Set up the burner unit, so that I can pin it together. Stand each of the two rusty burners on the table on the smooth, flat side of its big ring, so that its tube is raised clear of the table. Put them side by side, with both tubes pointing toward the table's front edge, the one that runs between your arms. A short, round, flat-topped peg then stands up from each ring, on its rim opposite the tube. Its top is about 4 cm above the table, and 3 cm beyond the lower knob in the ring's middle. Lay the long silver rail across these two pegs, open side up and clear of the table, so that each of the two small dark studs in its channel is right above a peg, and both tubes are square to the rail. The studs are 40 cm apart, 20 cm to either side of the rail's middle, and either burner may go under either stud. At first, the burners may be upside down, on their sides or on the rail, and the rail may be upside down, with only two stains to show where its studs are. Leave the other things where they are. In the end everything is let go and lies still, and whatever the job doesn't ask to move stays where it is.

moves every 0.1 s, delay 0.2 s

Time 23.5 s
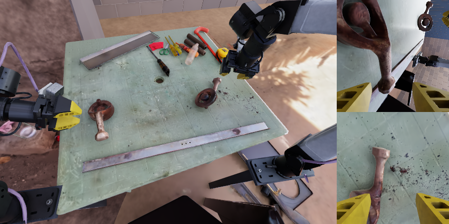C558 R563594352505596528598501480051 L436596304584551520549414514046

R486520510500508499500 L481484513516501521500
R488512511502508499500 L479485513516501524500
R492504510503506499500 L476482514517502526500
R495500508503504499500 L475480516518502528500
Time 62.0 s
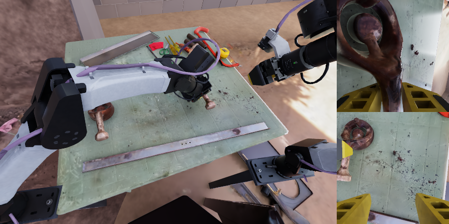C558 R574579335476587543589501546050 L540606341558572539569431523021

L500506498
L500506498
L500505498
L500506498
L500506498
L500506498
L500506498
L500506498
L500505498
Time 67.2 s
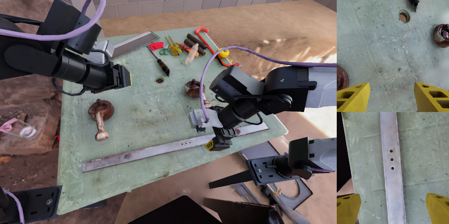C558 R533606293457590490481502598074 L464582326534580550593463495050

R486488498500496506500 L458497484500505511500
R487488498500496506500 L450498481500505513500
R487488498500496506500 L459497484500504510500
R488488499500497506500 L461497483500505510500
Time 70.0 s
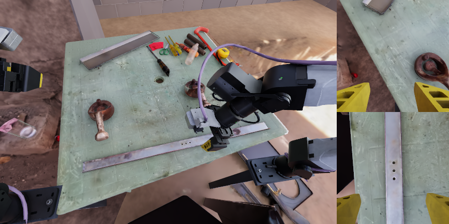C558 R529604293453587487476501597074 L411572319511578561598502480050

L502504487496502499500
L501503488496501499500
L501503488496501499500
L501503488496501499500
L501503488496501499500
L501503488496501499500
L502503489497501499500
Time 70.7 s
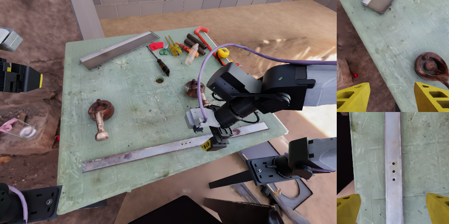C558 R529604293453587487476501597074 L411572319511578561598502480050

L502502492
L501502495
L501503497
L501503498
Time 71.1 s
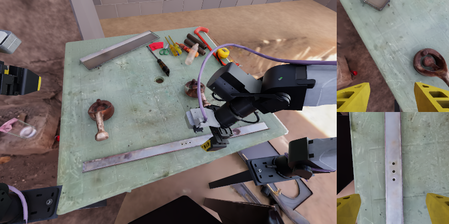C558 R529604293453587487476501597074 L411572316512579560598501479050

L501502498
L501502498
L501502498
L501502499
L501502499
L501502499
L501502499
L501502499
R502495507500508500486
R504490513500516500486
R506485520501523500492
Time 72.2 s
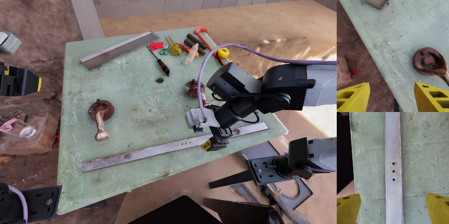C558 R529604293453587487476501597071 L411573316512580559598501479050

R507482525502527500500
R509481528502529500500
R511484529502531499500
R513488529501531498500
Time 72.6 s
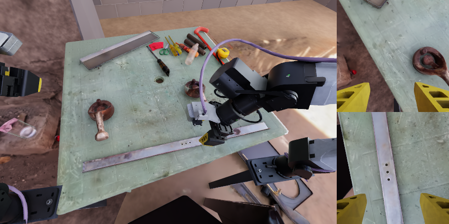C558 R528600296451587494492502600060 L411573316512580559598500479050

R514489529501531498500
R514489530502532498500
R514489530502532499500
R514489530502532499500
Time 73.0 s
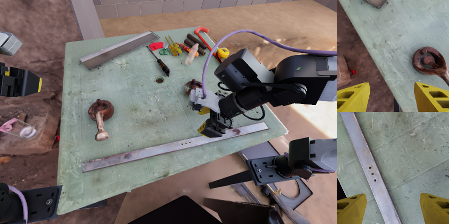C558 R529597302452587507518502598060 L411573316512580559598500479050

R515490530502532499500
R514491530503533499500
R515493530503533499500
R516496531502533498500
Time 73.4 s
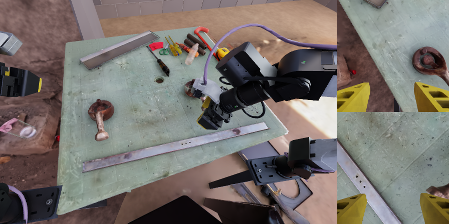C558 R530595309455588519543503590060 L411573316512580559598500479050

R516498531502533498500
R516500531502533498500
R517500530502532498500
R517501530503532498500
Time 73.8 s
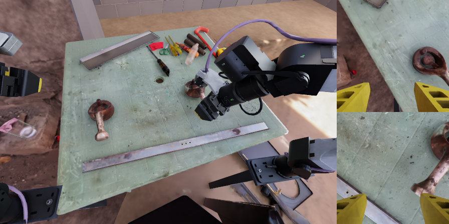C558 R531594315462588530566503575060 L411573316512580559598500479050

R518501531503533497500
R518502529503531497500
R518502527503529497500
R518502524503525497500
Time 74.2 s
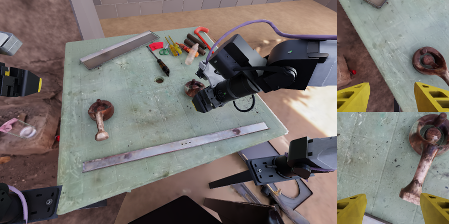C558 R532594322472588538583503556060 L411573316512580559598500479050

R516501518504519497500
R515501516504516497500
R514501515504516497500
R514501516503516497500
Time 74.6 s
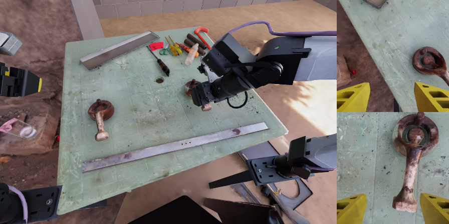C558 R534596327480588542593503538060 L411573316512580559598500479050

R514501516503515497500
R515500515504514497500
R515500514504513496500
R514499512504510496500
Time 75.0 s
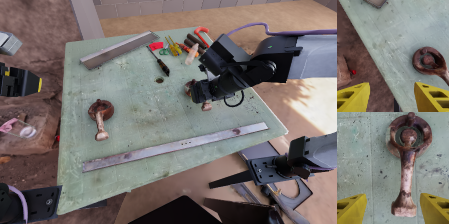C558 R534597329484589544596503529060 L411573316512580559598500479050

R513499511504508496500
R513499509504507496500
R513499509503506496500
R513499508503506496500
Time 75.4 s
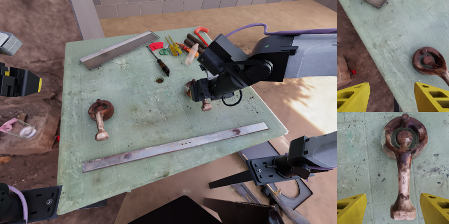C558 R534597330486588545597503524060 L411573316512580559598500479050

R512499508503505496500
R512498508503505496500
R512498508504505496500
R512499508504505496500
R512499508503505496500
R512499508503505496500
R512499508503505496500
R512499508503505496500
R512499508503505496500
R510499507503504496500
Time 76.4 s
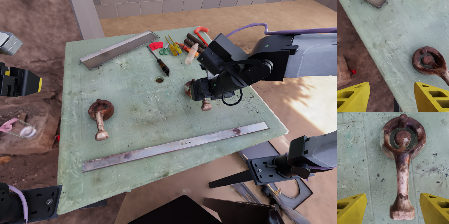C558 R535597331487588545597503523060 L411573316512580559598500479050

R506499504503502497500
R503499502
R502499501
hold
